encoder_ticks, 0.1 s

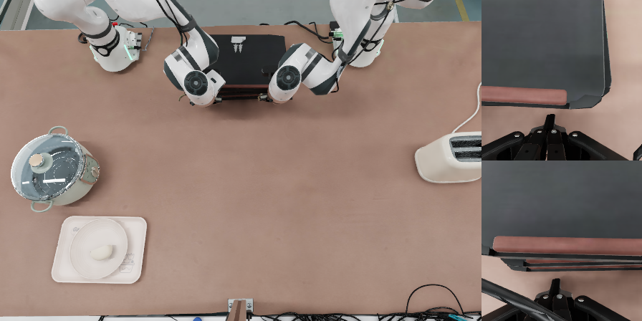R joints 43 26 10 -129 19 138 -144, 229 -120 21, -37 -2 -93, -3 100 -1, 0. L joints -28 23 -24 -138 -13 144 139, 224 152 26, -37 -1 -93, -2 100 0, 1. Camera 854 30 1052, -34 -1 -94, 1 100 -2
2541,2340,2165,580,2262,3618,413,0,1731,2304,1775,483,1905,3684,3633,1

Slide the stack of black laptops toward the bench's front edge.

2542,2339,2165,580,2262,3618,412,0,1728,2310,1776,487,1908,3687,3626,0
